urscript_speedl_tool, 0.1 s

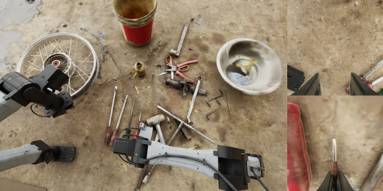R -16 711 -27, 0 100 0, 99 0 -17, 7. L -334 579 135, -1 100 -2, 84 1 54, 35. Camera 722, -2 95 32, 100 2 0

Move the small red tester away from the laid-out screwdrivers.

speedl(in_tool([0.000, 0.000, 0.000, 0.00, 0.00, 0.00]), a=5) # right
rq_move(248) # right
speedl(in_tool([0.000, 0.000, 0.000, 0.00, 0.00, 0.00]), a=5) # left
rq_move(162) # left
